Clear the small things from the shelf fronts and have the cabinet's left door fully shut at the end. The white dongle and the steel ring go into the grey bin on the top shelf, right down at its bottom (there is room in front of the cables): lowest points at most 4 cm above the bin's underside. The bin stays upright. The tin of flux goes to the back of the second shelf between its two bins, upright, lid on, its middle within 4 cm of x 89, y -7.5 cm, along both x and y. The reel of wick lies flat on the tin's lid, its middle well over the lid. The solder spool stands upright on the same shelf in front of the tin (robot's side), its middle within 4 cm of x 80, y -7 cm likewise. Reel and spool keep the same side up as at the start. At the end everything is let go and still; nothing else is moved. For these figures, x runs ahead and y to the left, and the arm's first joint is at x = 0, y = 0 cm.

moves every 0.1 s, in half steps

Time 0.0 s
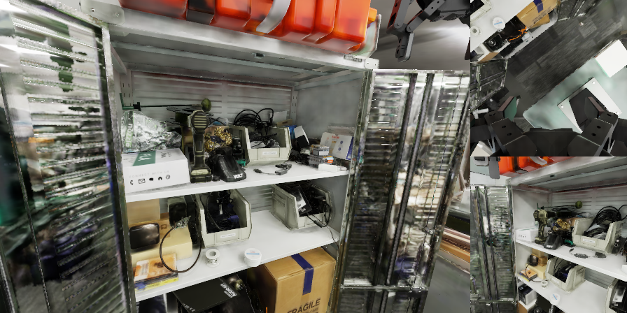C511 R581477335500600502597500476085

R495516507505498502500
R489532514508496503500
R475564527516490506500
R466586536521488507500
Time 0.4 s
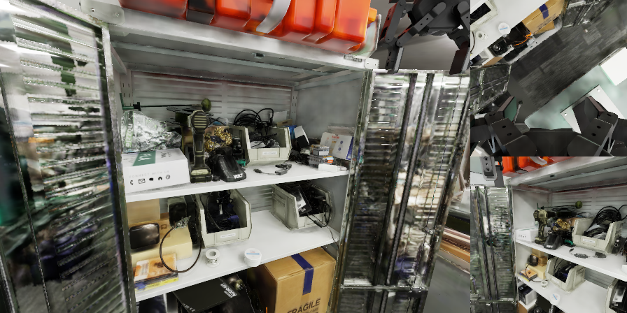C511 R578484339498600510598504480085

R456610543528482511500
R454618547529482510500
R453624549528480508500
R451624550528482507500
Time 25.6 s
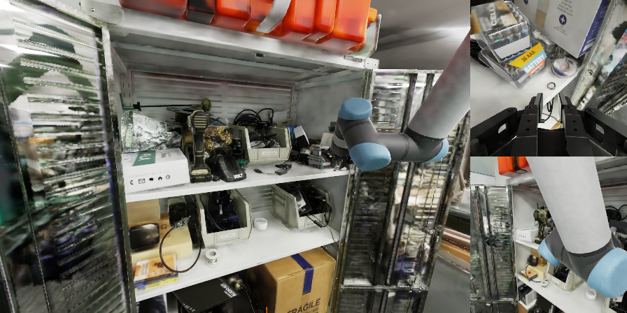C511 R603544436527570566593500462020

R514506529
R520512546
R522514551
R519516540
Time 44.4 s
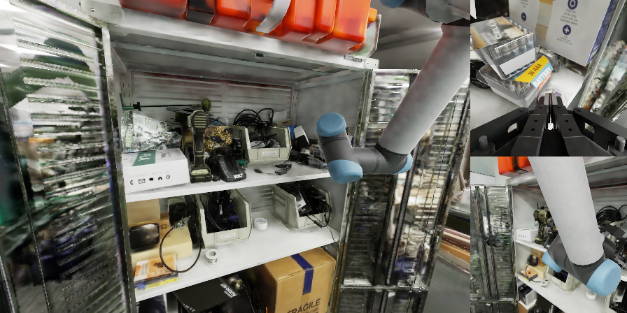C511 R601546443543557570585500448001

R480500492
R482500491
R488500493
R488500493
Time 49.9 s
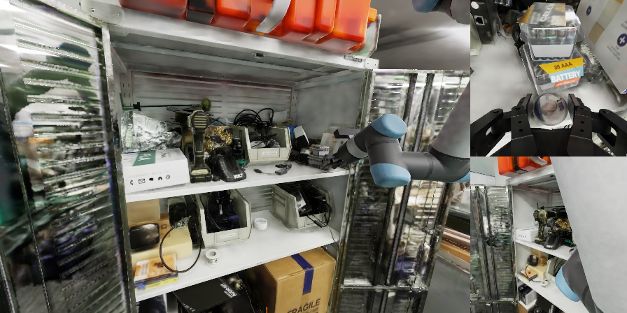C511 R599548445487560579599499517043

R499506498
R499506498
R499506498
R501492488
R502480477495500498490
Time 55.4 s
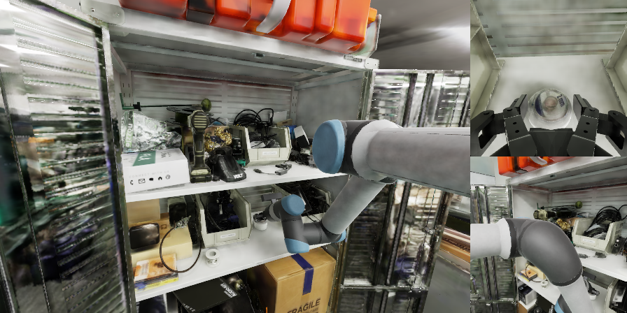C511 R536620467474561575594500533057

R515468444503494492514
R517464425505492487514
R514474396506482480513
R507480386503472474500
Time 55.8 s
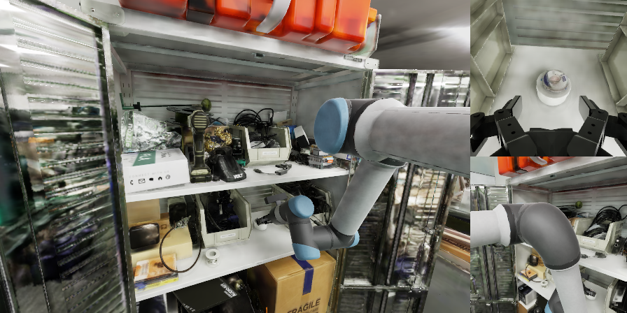C511 R539616451474562574591490540071

R494492385499470476500
R485492399497476479500
R469494417498488492500
R461494428498494501500
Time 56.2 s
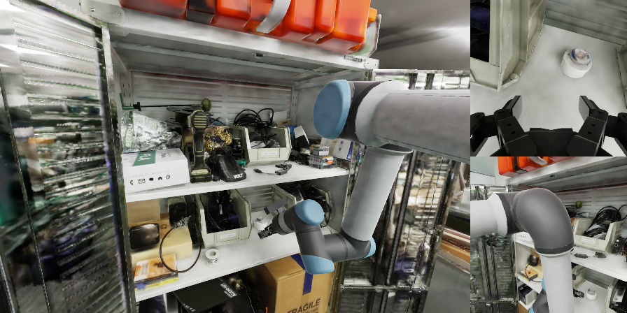C511 R537616434472566569583482552071

R441496437502510514500
R427496435503522521500
R405498432505528524500
R395500429503524525500
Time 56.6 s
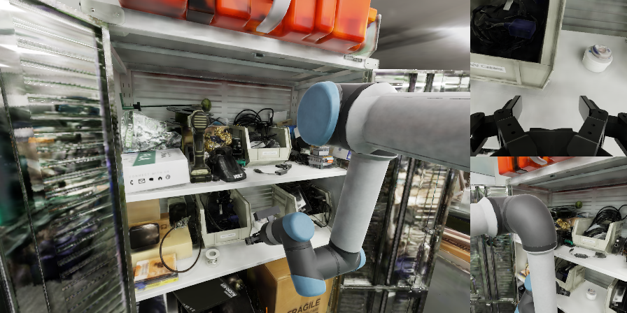C511 R522616420472561574591492541071

R384504425502516519500
R380504422502510514500
R384506425502506508500
R391508430
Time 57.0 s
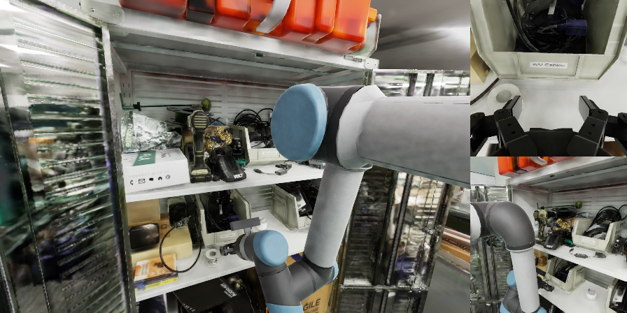C511 R501617407472558577594500535071

R411508443
R426508453500502500500
R452508470
R465506479
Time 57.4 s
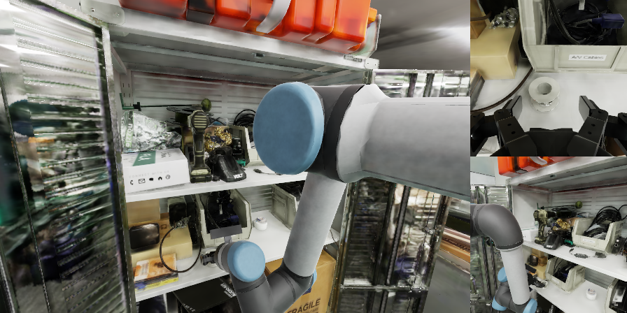C511 R488618399473558577594500534071

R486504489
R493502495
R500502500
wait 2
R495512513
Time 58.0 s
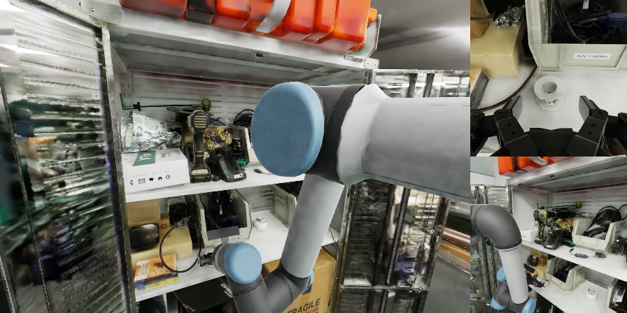C511 R487618398473558577594500534071

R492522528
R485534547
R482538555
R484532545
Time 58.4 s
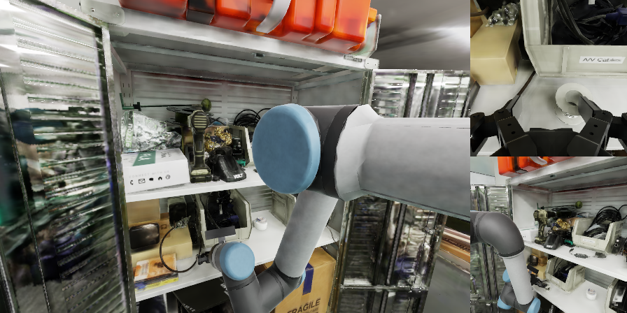C511 R483623406473557577594500534071

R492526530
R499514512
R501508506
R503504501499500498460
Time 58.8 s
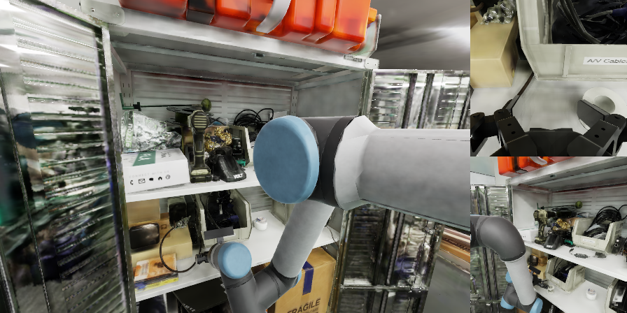C511 R483625409473557577594500534070

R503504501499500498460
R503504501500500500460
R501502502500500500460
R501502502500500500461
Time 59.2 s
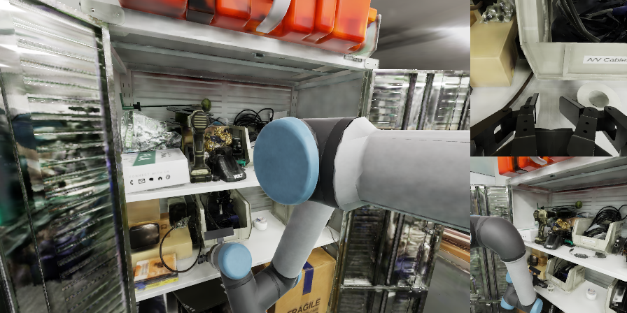C511 R483626409473558577594500534021

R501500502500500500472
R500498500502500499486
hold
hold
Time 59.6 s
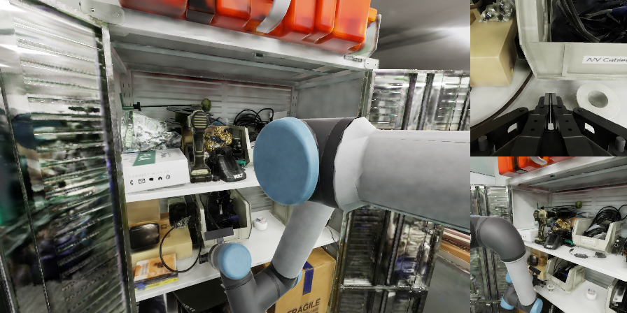C511 R483626409473558577594499534001

hold
hold
R504488489500500500533
R508478476500500500533
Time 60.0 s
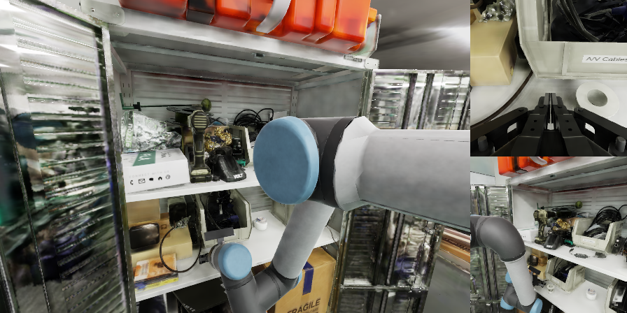C511 R484625408473558577594499534008

R519466466500500500540
R525460464501500502540
R541464478501500502540
R551472495501500502532
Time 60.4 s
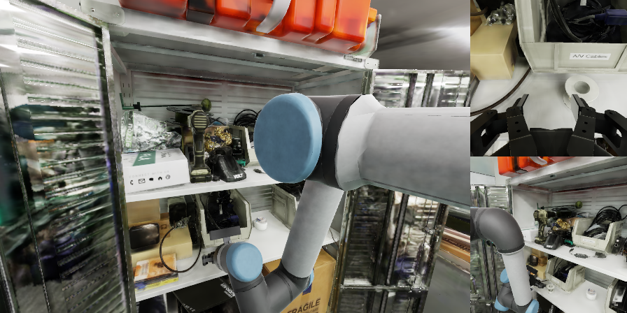C511 R489620402473558577594499534059

R562482513500500500519
R561486517500500500507
R545490516
R533492513
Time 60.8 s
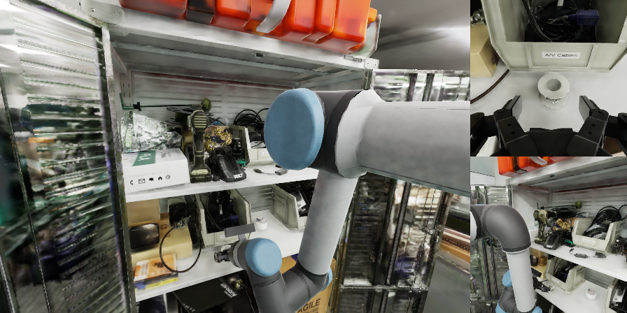C511 R499619404473558577594499534072

R512492507
R505492506
R497490504
R498490505
R499492503
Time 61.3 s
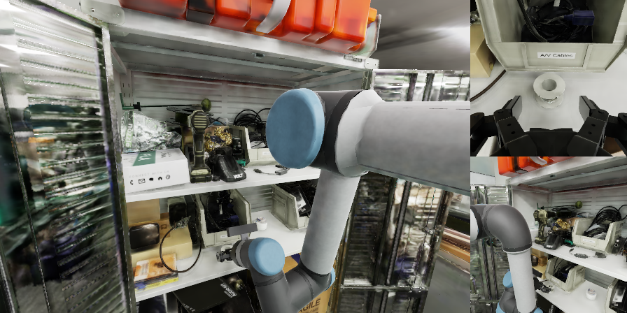C511 R501619404473558577594499534072

R499492503
R499494503
R499496503
hold
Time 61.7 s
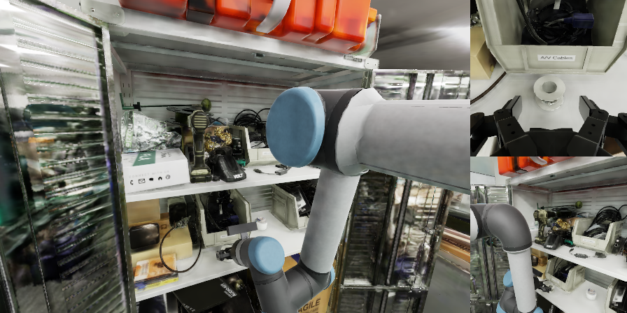C511 R501618405473558577594499534072

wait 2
R495510513
R490520529
R484534545
R484540550
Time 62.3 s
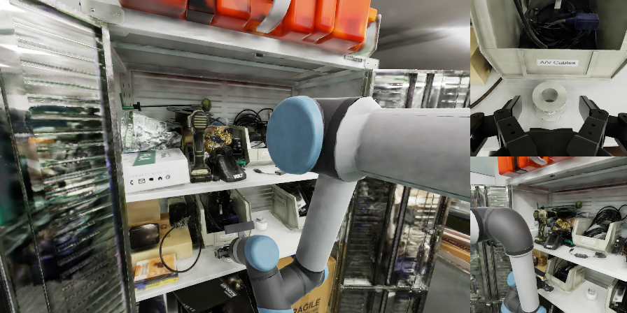C511 R498621411473557577594500534072

R488536539
R492530526
R498520510
R501514502
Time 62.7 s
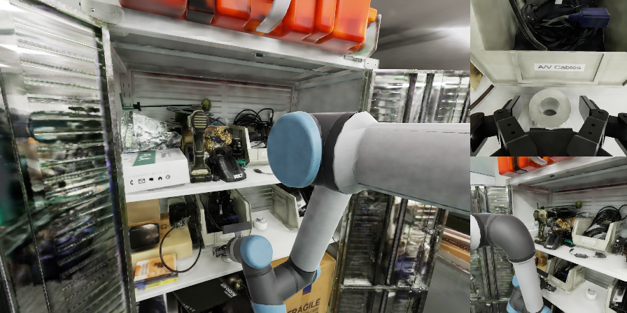C511 R496624416473557577594500534072

R503510496500500500460
R503510496500500500460
R503508496500500500460
R503508496499500498460
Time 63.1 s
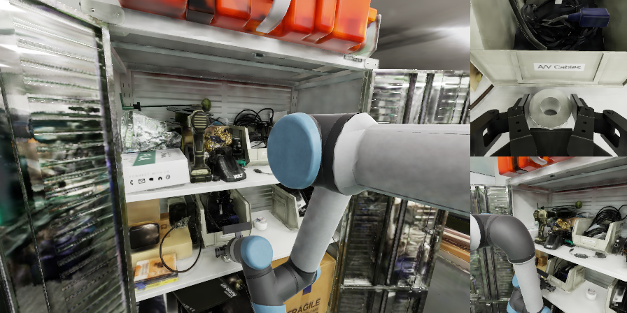C511 R496624416473557578594500534050

R503508496499500498460
R503508496499500498460
R502508495497500499460
R502508495
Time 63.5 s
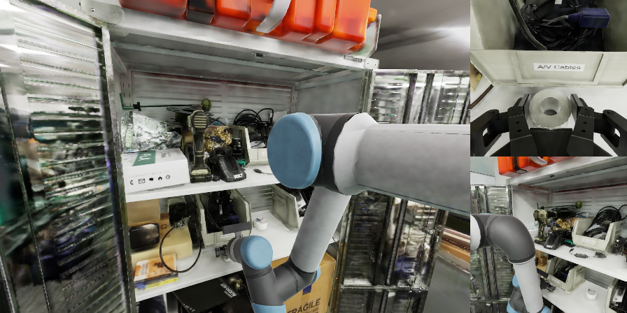C511 R497624416473557577594499534050

R502508495
R503508496
R503508496
R516500497499500498490
R532490498500500496490
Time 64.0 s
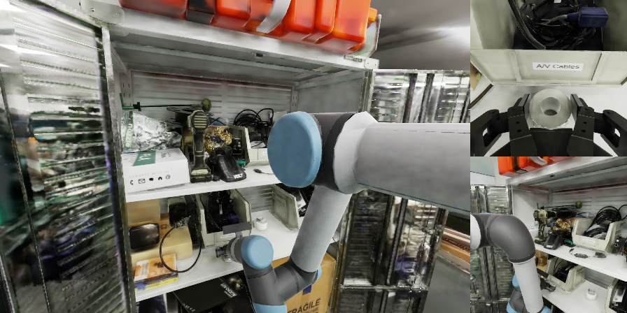C511 R498624416473557577594499534050

R561482502497500495490
R576474506495500494490
R600476514488500493490
R613478519485498492490
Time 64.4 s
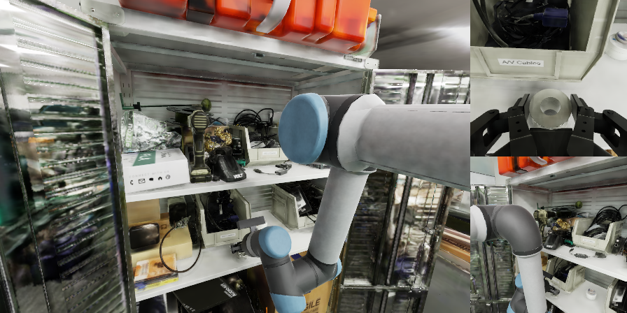C511 R513621416476563574594496534050

R615484536488496493490
R606486549494496496490
R594488575504498503490
R588490591511500508490
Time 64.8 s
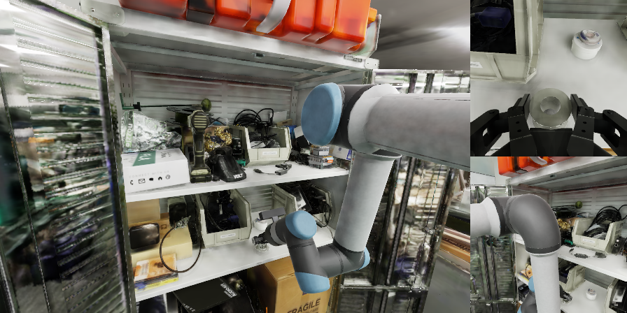C511 R532619426475565571593496536050

R576496603514502511490
R567502603514504511490
R549516588511504508490
R535528572506502504490
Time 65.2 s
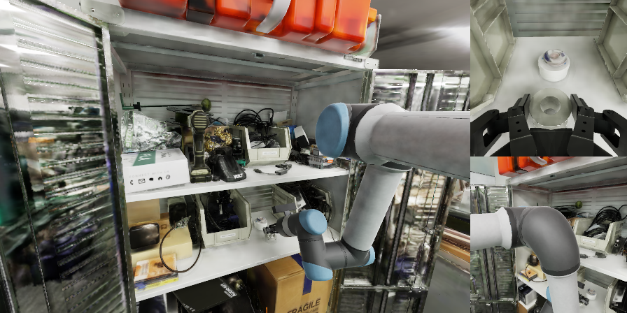C511 R544620444473558577594499534050

R518534542
R508528525
R502518508
R499510503
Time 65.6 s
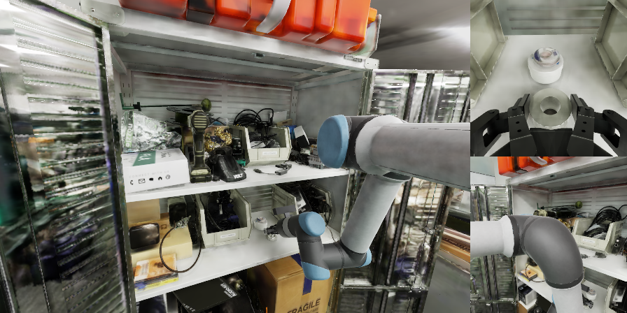C511 R545624449473558577594499534050

R502504499
R501504497
R501504497
R499504498
hold
R499504498
R501504497
R501504497498500501517
R501504497500500500517
